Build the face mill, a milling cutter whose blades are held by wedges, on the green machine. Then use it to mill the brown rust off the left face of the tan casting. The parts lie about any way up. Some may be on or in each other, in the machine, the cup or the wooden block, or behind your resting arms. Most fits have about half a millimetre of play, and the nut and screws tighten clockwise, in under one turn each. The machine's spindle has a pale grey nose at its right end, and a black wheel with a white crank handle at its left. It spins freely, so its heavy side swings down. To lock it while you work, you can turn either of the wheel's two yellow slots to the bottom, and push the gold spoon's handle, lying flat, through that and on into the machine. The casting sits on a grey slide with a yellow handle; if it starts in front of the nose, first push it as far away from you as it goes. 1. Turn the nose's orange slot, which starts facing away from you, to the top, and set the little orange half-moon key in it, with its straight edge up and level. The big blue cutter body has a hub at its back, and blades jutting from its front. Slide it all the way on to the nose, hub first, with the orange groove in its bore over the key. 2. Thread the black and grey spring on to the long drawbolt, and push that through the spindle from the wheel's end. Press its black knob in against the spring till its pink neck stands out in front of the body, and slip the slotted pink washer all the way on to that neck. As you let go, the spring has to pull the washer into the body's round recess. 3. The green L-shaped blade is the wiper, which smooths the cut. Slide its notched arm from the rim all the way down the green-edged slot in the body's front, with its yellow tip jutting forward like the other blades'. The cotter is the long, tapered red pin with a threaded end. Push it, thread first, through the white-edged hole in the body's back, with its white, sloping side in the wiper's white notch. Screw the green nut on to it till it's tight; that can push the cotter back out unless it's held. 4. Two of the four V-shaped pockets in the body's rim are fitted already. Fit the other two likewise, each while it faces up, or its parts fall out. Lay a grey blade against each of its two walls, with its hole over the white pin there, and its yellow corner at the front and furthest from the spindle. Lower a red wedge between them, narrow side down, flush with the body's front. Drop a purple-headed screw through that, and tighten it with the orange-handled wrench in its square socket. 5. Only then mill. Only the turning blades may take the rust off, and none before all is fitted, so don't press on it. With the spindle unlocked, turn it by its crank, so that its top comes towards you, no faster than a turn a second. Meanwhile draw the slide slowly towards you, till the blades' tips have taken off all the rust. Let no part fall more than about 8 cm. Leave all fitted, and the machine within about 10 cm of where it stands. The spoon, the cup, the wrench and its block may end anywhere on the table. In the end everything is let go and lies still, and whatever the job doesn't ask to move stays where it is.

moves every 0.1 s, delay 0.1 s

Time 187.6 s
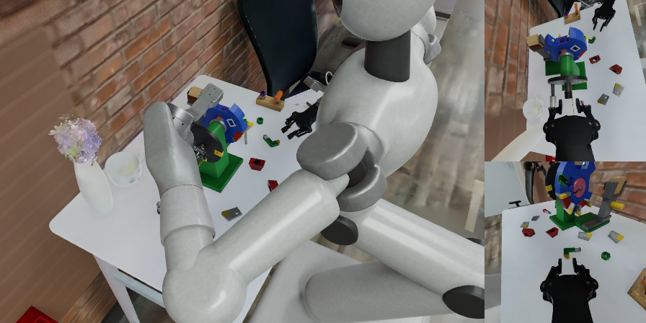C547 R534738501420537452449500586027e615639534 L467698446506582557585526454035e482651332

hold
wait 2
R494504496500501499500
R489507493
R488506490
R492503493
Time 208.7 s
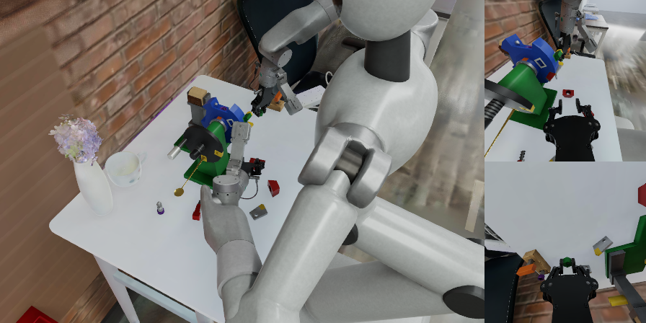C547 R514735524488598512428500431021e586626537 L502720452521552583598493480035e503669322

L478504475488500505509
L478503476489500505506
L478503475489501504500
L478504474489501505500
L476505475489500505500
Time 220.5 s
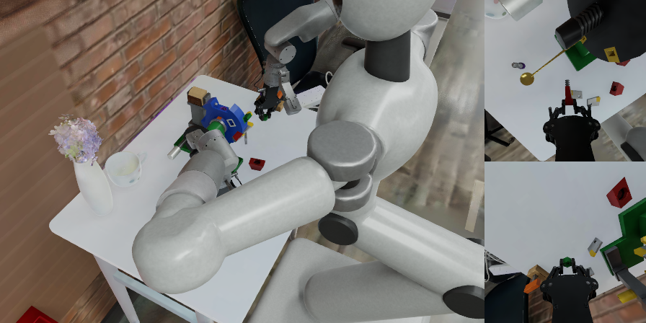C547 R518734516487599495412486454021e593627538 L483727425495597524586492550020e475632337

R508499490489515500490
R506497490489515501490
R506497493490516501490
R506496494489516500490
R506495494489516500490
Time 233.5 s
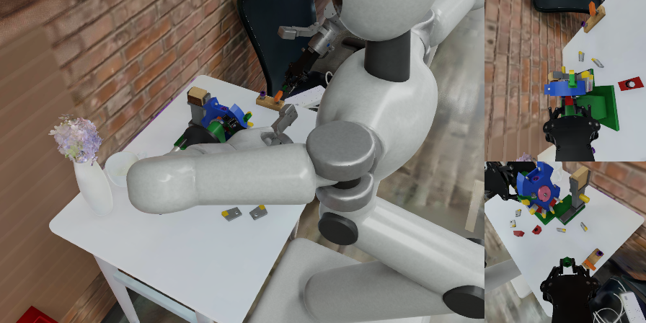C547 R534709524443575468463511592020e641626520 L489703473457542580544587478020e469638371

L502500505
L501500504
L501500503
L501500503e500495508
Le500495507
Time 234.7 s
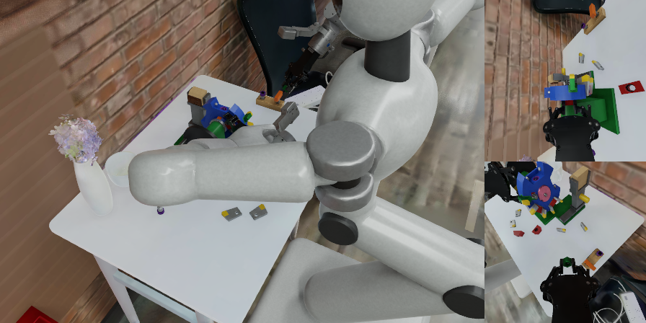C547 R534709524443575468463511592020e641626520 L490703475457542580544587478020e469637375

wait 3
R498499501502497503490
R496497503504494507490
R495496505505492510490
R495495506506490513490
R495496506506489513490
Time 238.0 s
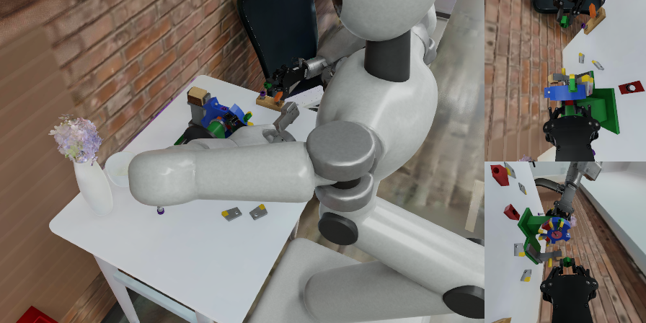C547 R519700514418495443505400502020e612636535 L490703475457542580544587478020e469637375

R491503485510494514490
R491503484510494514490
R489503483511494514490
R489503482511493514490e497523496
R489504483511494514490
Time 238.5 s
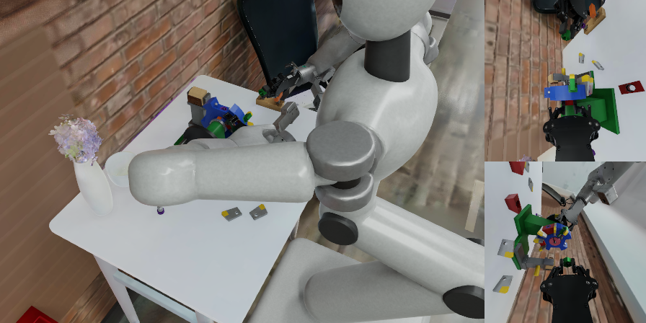C547 R514700507427488433529406485020e605643535 L490703475457542580544587478020e469637375

R490507483510495513490
R488506481511494513490
R487504481511494513490
R485503481510494512490
R484502482509495511490
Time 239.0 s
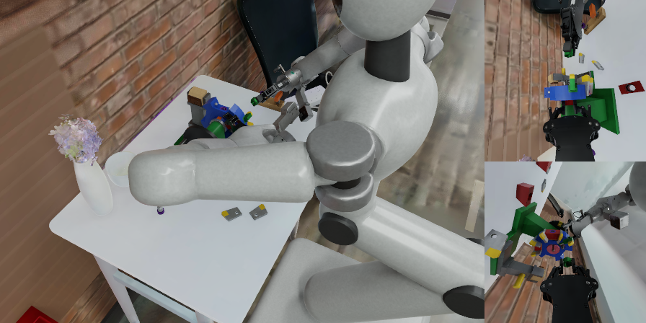C547 R507703498439488422554422469020e602653533 L490703475457542580544587478020e469637375

R486500486507496509490
R487499490503498505490
R488499493
R490499493501499502490
R492499495
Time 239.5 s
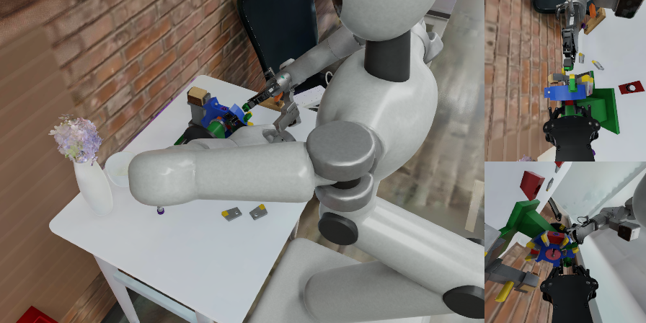C547 R502703493443488419562429467020e597656532 L490703475457542580544587478020e469637375

R493499496e499506497
R494499496e500506497
R495501495
R495501495500499501490
R496500496
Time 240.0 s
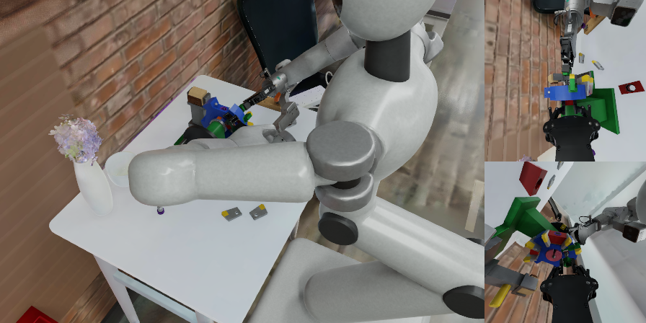C547 R499703491443488419563430466020e595658531 L490703475457542580544587478020e469637375

R497499498
R499499499
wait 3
R500500498
R500500497501500499490
R499500495
R499499496
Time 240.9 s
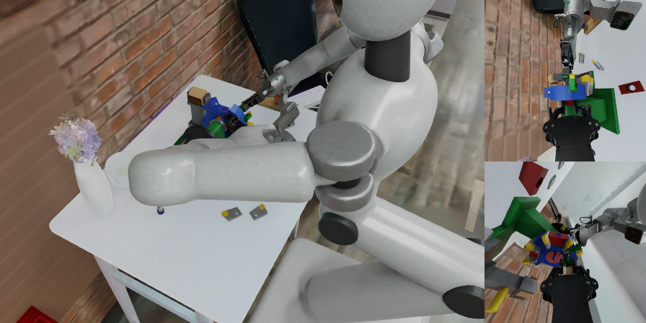C547 R498703490443489418563430466020e595658531 L490703475457542580544587478020e469637375

R499500496
R500500497
R500500497
R499501497
R499501497
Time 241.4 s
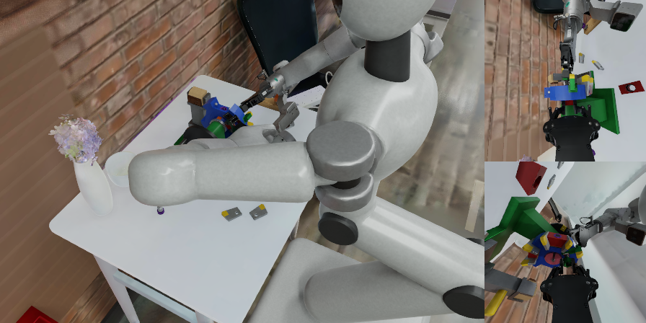C547 R497703489443489418563430466020e595658531 L490703475456542580544587478020e469637375

R499500496
R499500496
R499499495
R500500500
hold
hold
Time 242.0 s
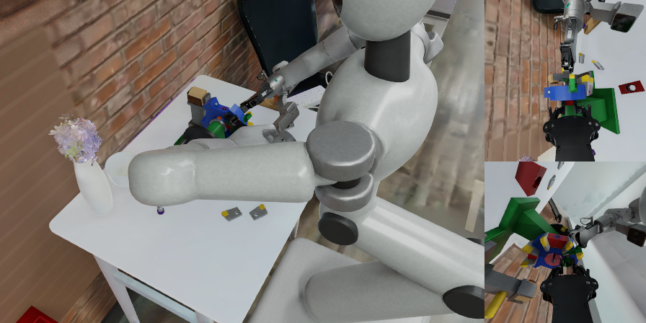C547 R497703488443489418563430466020e595658531 L490703475456542580544587478020e469637375

hold
hold
R499500499
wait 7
R500500499
R501500498
hold
hold
hold
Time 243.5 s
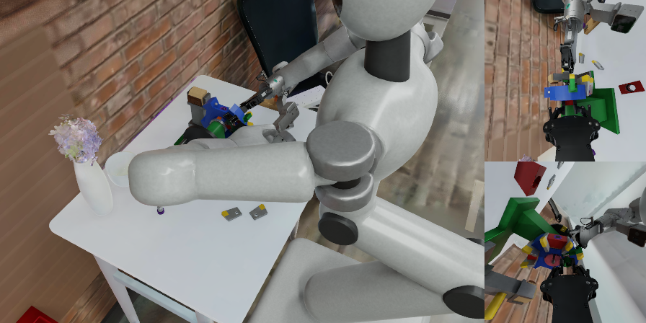C547 R497703488443489418563430466020e595658531 L490703475456542580544587478020e469637375

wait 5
R500500500497500493490
R499499498493500486490
R499499498491500483490
R499499498491500483490
R499499498492500483490
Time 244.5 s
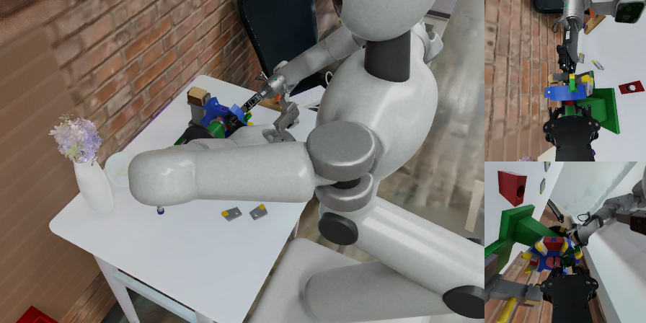C547 R497703487441492420547416474020e596657532 L490703475456542580544587478020e469637375

R499499498492500483490
R500499499492499484490
R500499500492499484490
R500499500491500483490
R500499499491500483490e506500500
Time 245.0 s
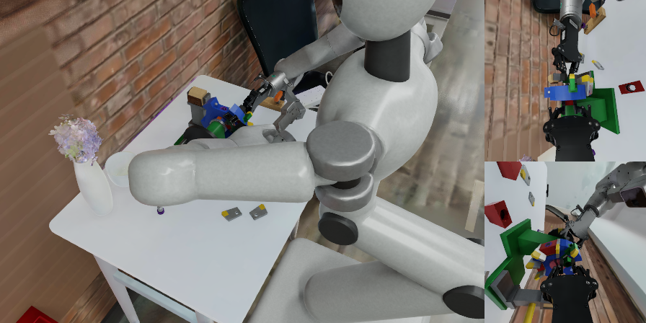C547 R497703487439498420515402491020e598654533 L490703475456542580544587478020e469637375

R499499498492500484490e505501499
R499499498491500484490
R499499499491500484490
R500499500492499484490
R500499500492499484490
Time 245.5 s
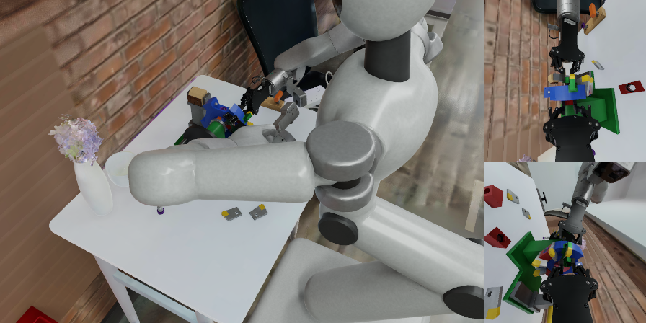C547 R497703487439503420487401506020e599653533 L490703475456542580544587478020e469637375

R500499500492500484490
R500500500492500483490
R500500500492499483490
R500500500493499484490
R499500500493499484490
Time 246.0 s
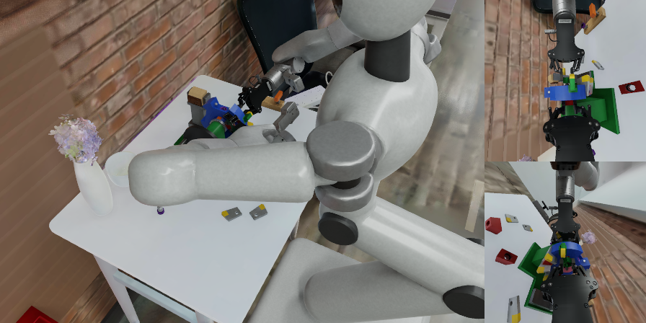C547 R497703487441508420457412523020e598649534 L490703475456542580544587478020e469637375

R499500500493499484490
R499500500493499484490
R499500500493499484490
R499500500493499484490
R499500500493499484490
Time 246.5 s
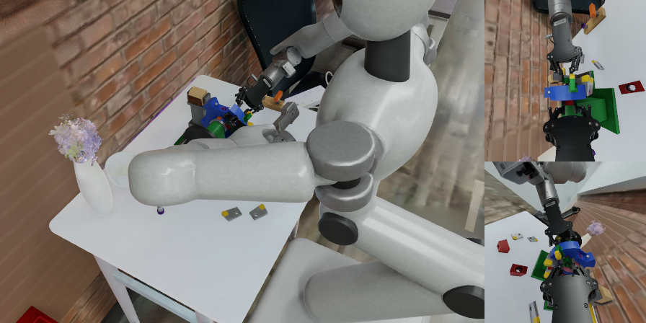C547 R497702487444512418433435536020e593643536 L490703475456542580544587478020e469637375

R498500498493499484490
R497501497492499484490e494499500
R498501497492499484490e497504499
R499501499491499483490
R500500500491499483490
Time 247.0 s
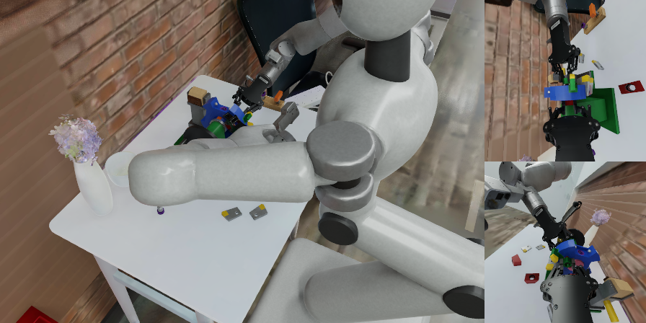C547 R496702487449515415418464544020e590640537 L490703475456542579544587478020e469637375

R500500500492499484490
R500501500492499484490
R499501498492499483490
R498501498492499483490e498504499
R499501499492499484490e498505499
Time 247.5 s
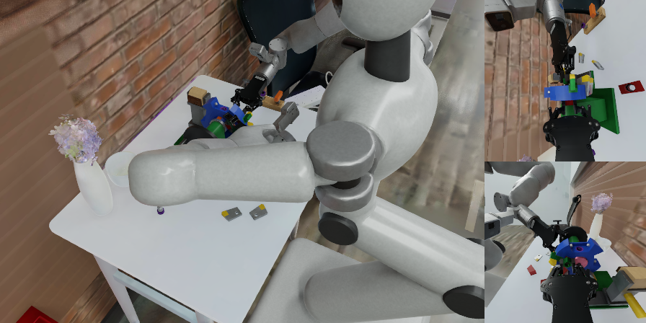C547 R496702487454516413411499546020e587640536 L490703475456542579544587478020e469637375

R499501499491500484490
R499501499492500483490
R499501499492500483490
R500501499492499484490
R500501499492499484490
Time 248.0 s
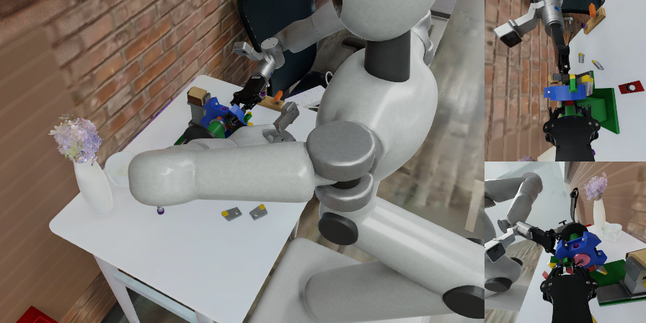C547 R496702487459515410417534544020e585642536 L490703475456542579544587477020e469637375

R500501499491499483490
R499501497491499483490
R498501496492499484490e495508497
R499501497492499484490e496509497
R499501497491500484490
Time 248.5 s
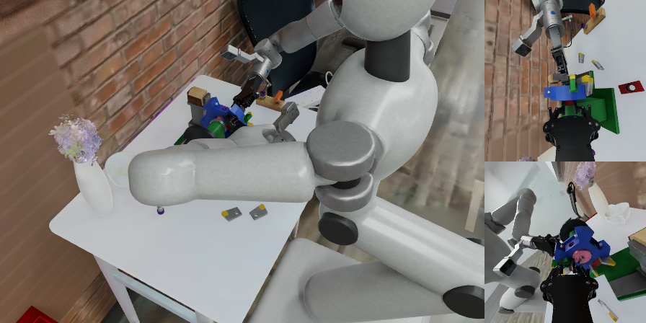C547 R496702487463512408432564536020e581643535 L490703475456542579544587477020e469637375

R499501498491500484490
R499501498491500483490
R500501498491499483490
R500500498495499491490
hold
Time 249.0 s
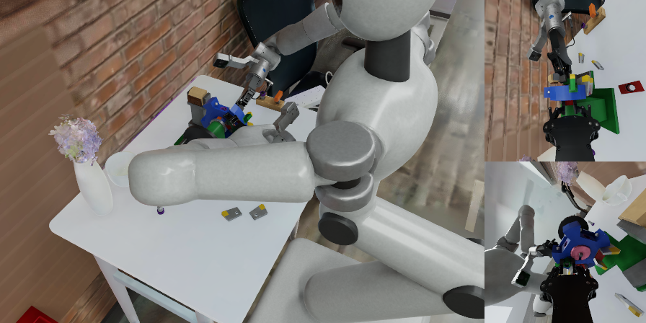C547 R495702487466509406455586524020e579646534 L490703475456542579544587477020e469637375

R500500499
R500500500
R500500500500500500490
hold
hold
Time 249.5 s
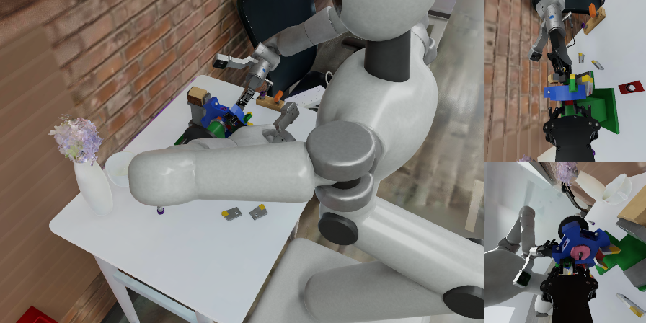C547 R495702487466508406455586524020e581649533 L490703475456542579544587477020e469637375

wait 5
R500500500500500500514
R500500500500500500508
R502499505500500500506
R503499510
R504499511501502500500
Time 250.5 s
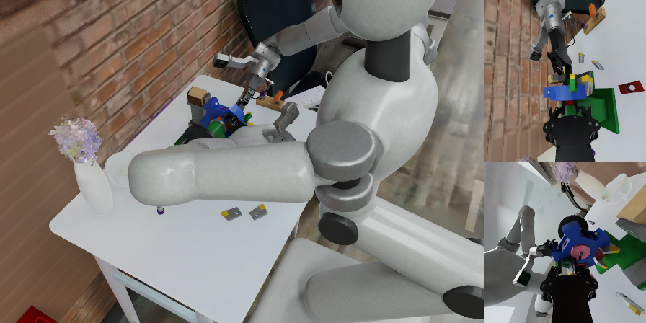C547 R496702487466509407456586525028e581649534 L490703475456542579544587477020e469637375

R503499506
R501499502
hold
hold
R499496502503500504500
R499493503506501508500
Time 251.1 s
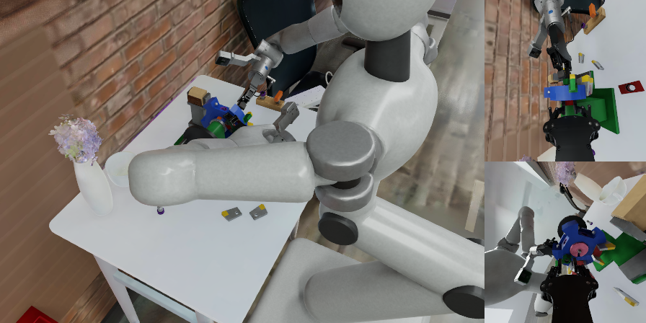C547 R497702489464511407455585527028e585648534 L490703475456542579544587477020e469637375

R498488505508502513500
R499486506510502515500
R499485506511502516500
R499484506511501516500
R498485506511501516500
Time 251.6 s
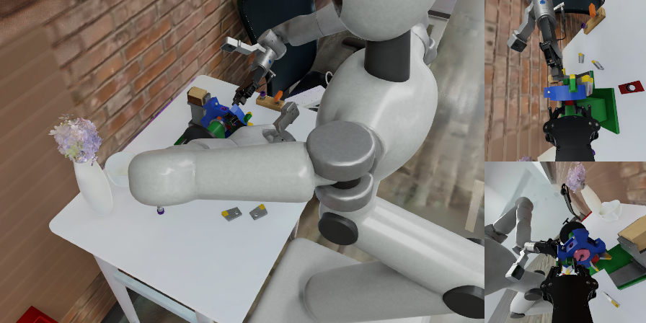C547 R496696491458517411436564542028e592644536 L490703475456542579544587477020e469637375

R498485507511502516500
R499485506511502516500
R499485506511502516500
R498485506511502516500
R498485506511502516500e517497499
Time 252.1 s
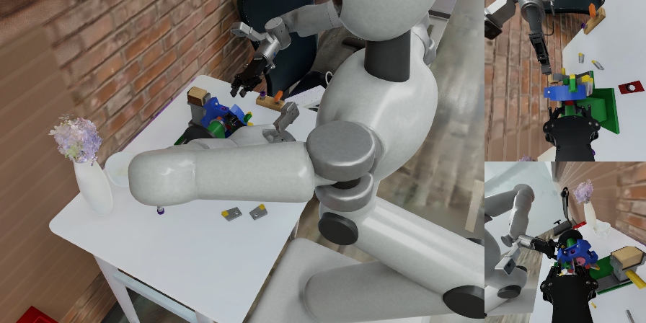C547 R495690494450522416423533555028e599640536 L490703475456542579544587477020e469637375

R499485505511501516500e516498498
R500488504510501515500
R500490504511501515500
R500490504511500516500
R500491503510500516500
